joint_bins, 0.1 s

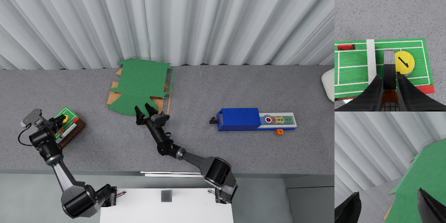R joints 59 107 -72 44 -42 3, 387 104 172, 86 51 1, 42 -70 -58, 61. L joints 32 79 -83 3 61 -15, 303 504 197, 48 36 -80, 70 -70 11, 15. Camera -1 -4 1056, 38 -1 -92, -3 -100 0

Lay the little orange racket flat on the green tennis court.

128 132 126 137 123 125 156 135 129 130 131 127 132 0
